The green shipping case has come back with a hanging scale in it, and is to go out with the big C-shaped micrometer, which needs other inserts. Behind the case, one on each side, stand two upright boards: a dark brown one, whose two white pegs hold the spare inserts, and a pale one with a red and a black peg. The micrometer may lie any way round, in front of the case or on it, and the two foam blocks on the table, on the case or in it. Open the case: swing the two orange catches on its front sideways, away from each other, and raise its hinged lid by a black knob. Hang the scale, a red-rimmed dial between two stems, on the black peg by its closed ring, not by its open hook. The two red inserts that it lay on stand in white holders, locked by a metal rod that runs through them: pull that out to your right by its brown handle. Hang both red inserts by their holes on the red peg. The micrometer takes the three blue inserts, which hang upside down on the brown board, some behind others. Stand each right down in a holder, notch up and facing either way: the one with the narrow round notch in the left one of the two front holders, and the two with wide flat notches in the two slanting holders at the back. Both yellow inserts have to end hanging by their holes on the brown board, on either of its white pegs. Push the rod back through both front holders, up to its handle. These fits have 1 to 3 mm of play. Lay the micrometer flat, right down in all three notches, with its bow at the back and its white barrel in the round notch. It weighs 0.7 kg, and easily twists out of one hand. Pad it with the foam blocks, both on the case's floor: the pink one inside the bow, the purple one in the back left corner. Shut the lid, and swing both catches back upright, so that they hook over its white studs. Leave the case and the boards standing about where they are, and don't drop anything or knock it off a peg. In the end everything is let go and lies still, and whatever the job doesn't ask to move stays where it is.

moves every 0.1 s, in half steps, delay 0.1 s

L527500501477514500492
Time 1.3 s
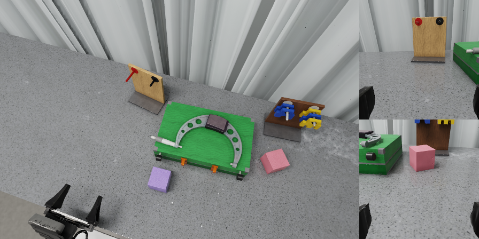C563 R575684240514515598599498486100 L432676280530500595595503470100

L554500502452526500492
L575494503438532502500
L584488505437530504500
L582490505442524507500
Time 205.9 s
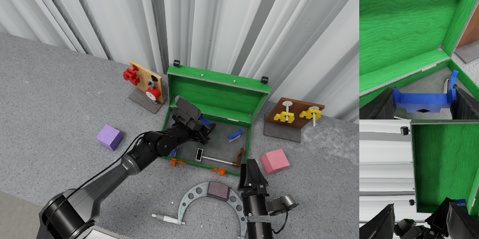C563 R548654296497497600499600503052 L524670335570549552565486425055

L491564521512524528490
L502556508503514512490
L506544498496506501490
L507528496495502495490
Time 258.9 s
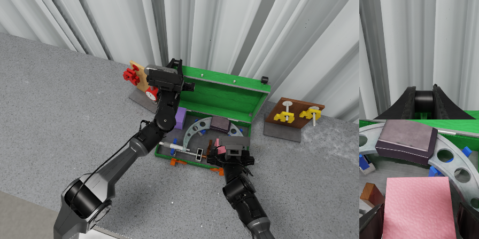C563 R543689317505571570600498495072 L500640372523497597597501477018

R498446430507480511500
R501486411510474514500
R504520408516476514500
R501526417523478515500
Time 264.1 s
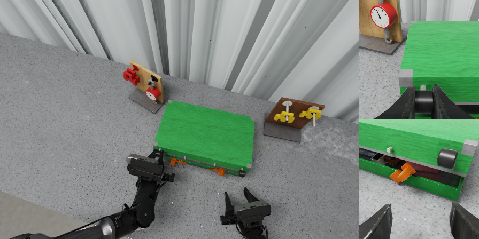C563 R547689282485542589598499517057 L485681311522536591597501476018

L495554495495496503490
L495542497497496503490
L496534499
L496532499
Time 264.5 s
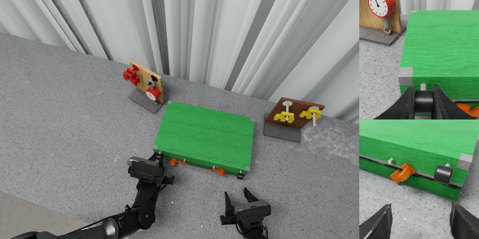C563 R547689282485542589598499517057 L485685310522537590597501476018

L496532499
L496532499
L496526501
L496514501
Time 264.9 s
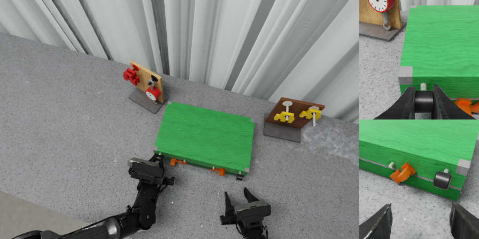C563 R547689282485542589598499517057 L485687310522538590597501476018

L496514501
L496514501
L496514501
R497506513502500501460 L496514501499498502533
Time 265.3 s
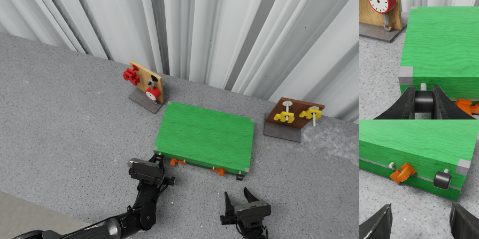C563 R547689282485542589598499517057 L485687310521537590597501477018

R493512529504500501460 L496514501499498502533
R492512533504498501460 L496512501499498504522
R492506531504498501477 L494506502500500508500
R495498520504498501494 L494502502500500506500
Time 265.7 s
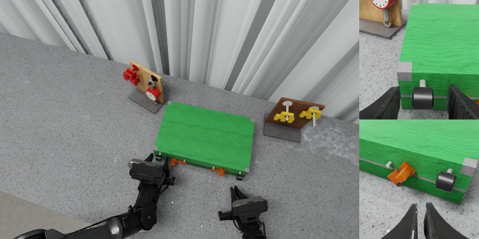C563 R546692286484542589598499518004 L485689310521538590597498478049

R501494512 L494500502
R502492506 L490480478
R503492503 L486460454500500500500
R503492503 L482460439493510487500
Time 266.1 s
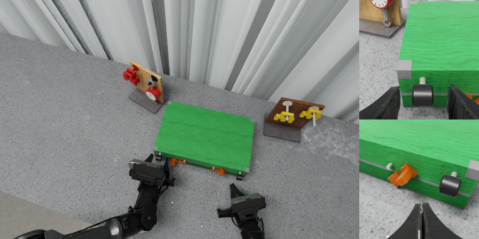C563 R545692287484542589598499518000 L485688308521539590597501477049

R503492503 L477472438486516477500
R503492503 L484508455475526467500
R501494502 L496540468467532461500
L506548482467530463469
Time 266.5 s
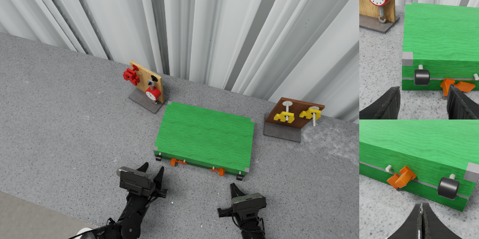C563 R545692288484541590598499518000 L482683300531541586595490470049

L511544487471526470469
L515534496480520480483
L514528507486512485500
L515522517491504490500
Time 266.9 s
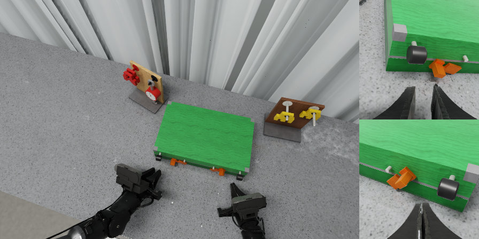C563 R545691288484541590598499518000 L483690298552546572585468458019

L514524521493500496500
L508516516495496497500
L504504514497494497500
L499496513498494494500
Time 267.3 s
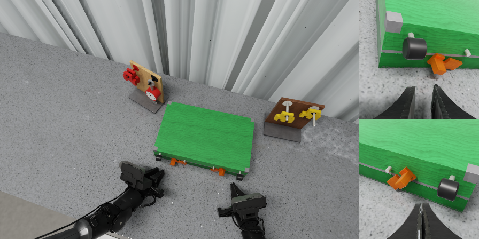C563 R545691288484541590598499518000 L486694299555548569583466457019

L499496511498494494500
L499496511498494494500
L499496511498494494500
L498496509499494496500
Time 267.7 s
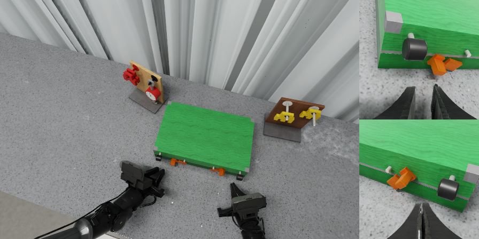C563 R545691288484541590598499518000 L486694300555548568583465457019

L498496507
L499496504
L499498502
hold
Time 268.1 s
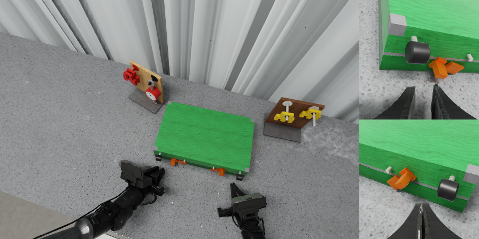C563 R545691288484541590598499518000 L486694301554548569584464459019

hold
R495508520 L510506516502500499481
R492514539502500501500 L522514529502500499481
R484520550 L533516537501500498495
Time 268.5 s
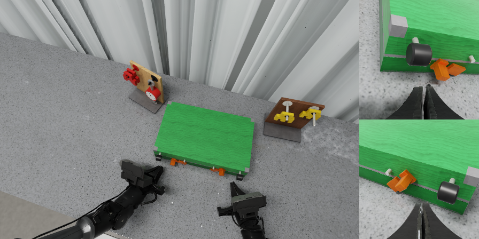C563 R545691289484540590598499518000 L486695302554547570584464459002

R482520550 L537516538
R476504535502498499500 L533498522506502498500
R470490520504500501500 L531482508508504500500
R470480510506500500500 L528468497517506502500
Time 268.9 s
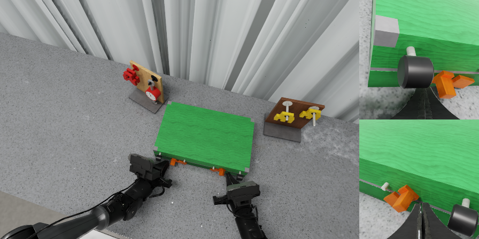C563 R542693297484539591598500518000 L491698308553547570584465459000

R470478506506500500500 L527464493522508505500
R465482507508498498500 L527464491524510506500
R458484507508498498500 L532460487524512506500
R464492505505498497500 L540458485524512506500
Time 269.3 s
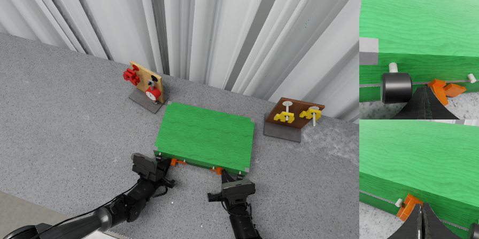C563 R538689299484534593599501516000 L493694308553542574585472455000

R472500503 L545460482522514506500
R480504501 L544466480519512507500
R484504500 L539474483516510506500
R487504499 L533480485511508503500
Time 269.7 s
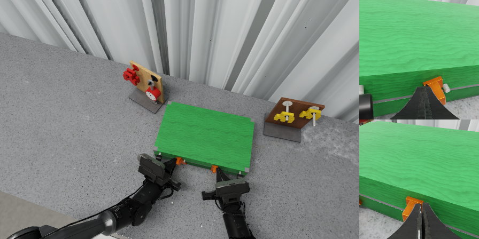C563 R534688300485533593599501515000 L499690307555536575583481448000

R487504499 L527484486509506502500
R499504496499494496500 L522486488506504498500
R511504493499494496500 L518488489504504499500
R518498473499494496500 L514488490
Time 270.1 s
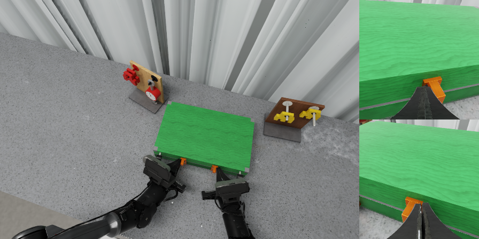C563 R534688300485533593599501515000 L502689306556535575583485446000

R523492453 L510488491
R530486434498498499540 L498488494502506499500
R534486427498500499540 L486488495501506498500
R532490427495500497529 L470482481501506498500
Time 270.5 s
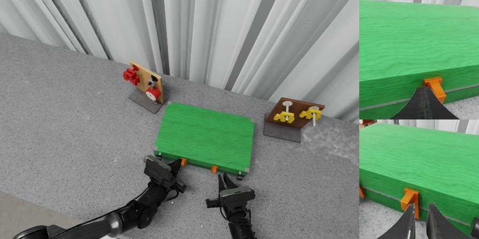C563 R537685293483531593598500518021 L503689306556535576583485446000

R534494433495500497509 L460476465
R527502447493500498500 L450470451501504498540
R522508459493500498500 L444470445500504500540
R514516476493500496500 L444474445500504500528
